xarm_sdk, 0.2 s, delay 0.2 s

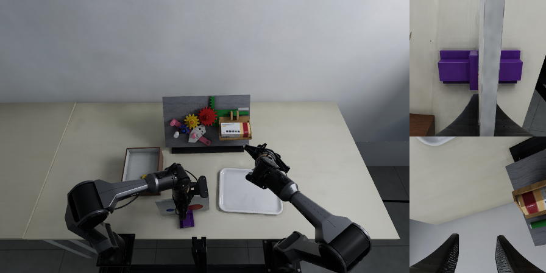R 306 -239 230, 69 -21 -70, 44 88 17, 37. L 151 60 113, 0 0 -100, -99 -15 1, 6. Camera -168 -41 1030, 56 3 -83, 4 -100 -1
right.set_servo_cartesian([306.5, -238.8, 230.0, 166.3, 44.3, 144.0])
right.set_gripper_position(323)
left.set_servo_cartesian([151.0, 60.0, 113.5, 179.7, -0.2, -81.3])
left.set_gripper_position(49)

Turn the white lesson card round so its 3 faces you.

right.set_servo_cartesian([306.7, -238.7, 230.1, 166.3, 44.3, 144.0])
right.set_gripper_position(328)
left.set_servo_cartesian([153.8, 62.2, 114.0, 180.3, 0.3, -88.9])
left.set_gripper_position(0)
